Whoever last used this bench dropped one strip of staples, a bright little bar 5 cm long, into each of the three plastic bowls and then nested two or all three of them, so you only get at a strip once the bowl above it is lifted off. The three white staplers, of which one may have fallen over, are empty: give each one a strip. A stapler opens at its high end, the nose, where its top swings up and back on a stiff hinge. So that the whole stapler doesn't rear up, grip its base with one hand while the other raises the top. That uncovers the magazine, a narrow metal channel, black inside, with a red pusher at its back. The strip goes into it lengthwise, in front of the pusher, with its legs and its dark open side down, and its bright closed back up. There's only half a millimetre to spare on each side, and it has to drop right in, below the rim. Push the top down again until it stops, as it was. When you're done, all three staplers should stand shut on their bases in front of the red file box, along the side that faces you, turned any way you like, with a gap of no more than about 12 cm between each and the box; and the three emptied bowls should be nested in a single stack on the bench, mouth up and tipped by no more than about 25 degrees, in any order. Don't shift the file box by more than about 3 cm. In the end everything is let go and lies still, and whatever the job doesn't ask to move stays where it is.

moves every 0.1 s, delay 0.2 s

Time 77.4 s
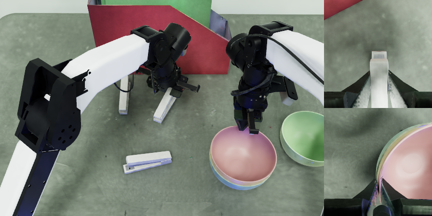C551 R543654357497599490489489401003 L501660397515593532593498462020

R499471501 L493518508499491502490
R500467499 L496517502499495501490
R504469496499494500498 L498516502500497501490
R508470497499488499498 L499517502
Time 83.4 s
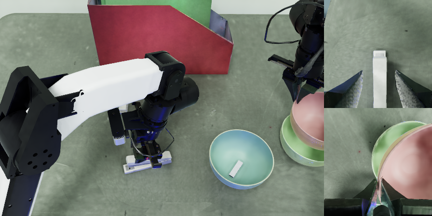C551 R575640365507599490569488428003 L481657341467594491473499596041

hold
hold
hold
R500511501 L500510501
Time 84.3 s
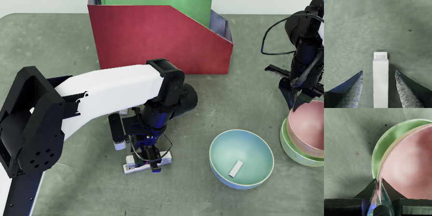C551 R575651364507599489569488429003 L480664341467594491473500596035

R500512503 L501503502500501500473
R500505502 L500503501500500500481
R500503500499500500520 L500503501500500500481
R500503500499500500520 L500503501500500500481
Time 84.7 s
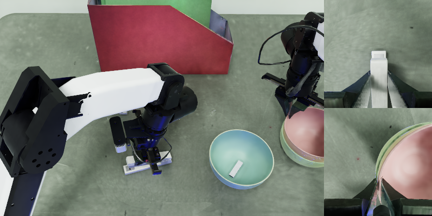C551 R575654365507599490569488428005 L481664341467594491473500596020

R500503500499500500514 L500503501
L500503501
L500502501
L501502501
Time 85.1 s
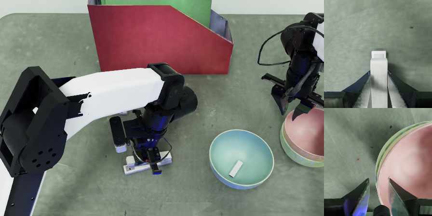C551 R575655365507599490569488429021 L481664341467594491473500596020

L501502501
L502492502500503498490
L503482503500505497490
L509481508500509494490
L512483509500512492490
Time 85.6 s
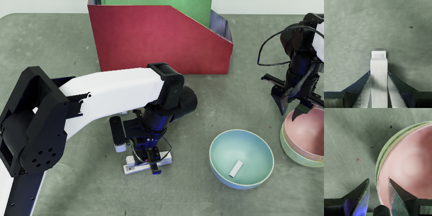C551 R575655365507599490569488429021 L481664342468594492475500597020

L508489505493532494490
L504491502488550495490
L501493499485561496490
L499494498484564496490
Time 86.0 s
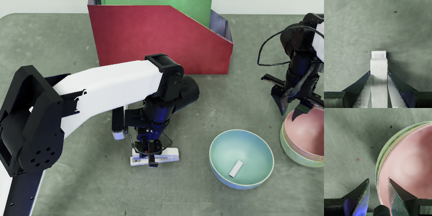C551 R575655365507599490569488429021 L484661345474596495519511598020

L499494499483564496490
L500493499483565496490
L500493500484565496490
L500494499484565497490
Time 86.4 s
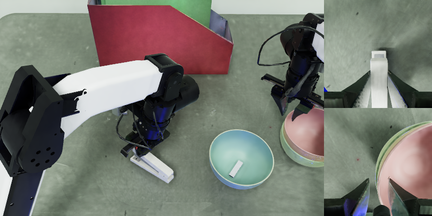C551 R575655365507599490569488429021 L483660345475597495582524551020

R494487501499501502517 L508493506491549495490
R488475502498501504517 L517492513497534492490
R479483502497502506509 L523491518501525489490
R472498500495503508500 L525492519502522488490
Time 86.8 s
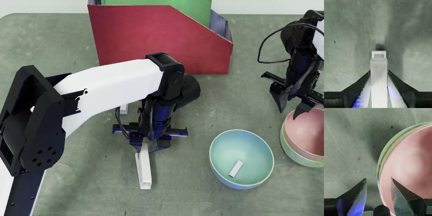C551 R572650367504599490569490428037 L487660348479598497598521496020

R469508501494504509500 L524493519504521488490
R469507504495504508500 L525494519504521489490
R470507504495504508500 L526494520505521489490
R470508504495503508500 L526493521506521489490
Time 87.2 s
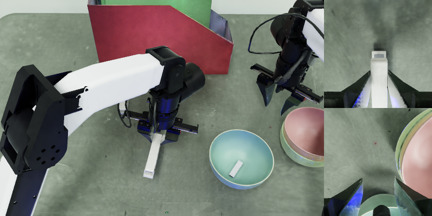C551 R563651368495599485568493427037 L494660354491600503596510474020

R470508503495504508500 L526493520507521489490
R470508503495504508500 L527492521507521489490
R470508503495504508500 L528492521508521489490
R470509504495503508500 L528492521509521489490
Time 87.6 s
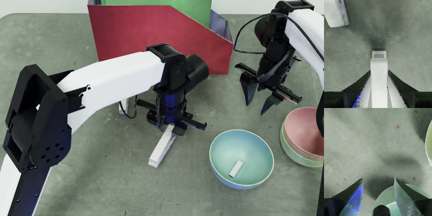C551 R551655371484597481566496425037 L502660361504600509587501451020

R470509504495503508500 L529493521510521490490
R470509504494503509500 L529493521511521490490
R470509503494504508500 L526499519511520490490
R470509503494504508500 L524503518511519490490
